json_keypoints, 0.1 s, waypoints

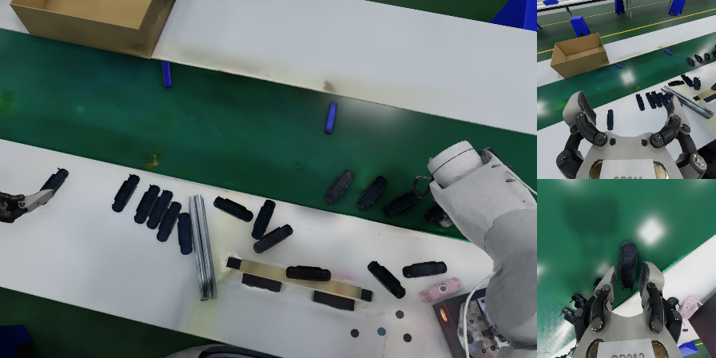R 541 -307 16, 18 -19 -96, -74 -67 -1, 39. L 357 440 249, 89 -37 -26, -39 -92 -1, 126. Camera 135 -21 975, 37 9 -92, 23 -97 0
{"right": {"points": [519.5, -283.5, 132.0, 563.0, -287.1, 16.5, 519.3, -326.3, 16.2]}, "left": {"points": [250.3, 484.6, 279.7, 328.7, 372.4, 248.0, 385.8, 506.9, 249.5]}}

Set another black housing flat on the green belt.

{"right": {"points": [519.4, -284.5, 136.2, 561.9, -288.9, 20.3, 517.8, -327.7, 20.5]}}
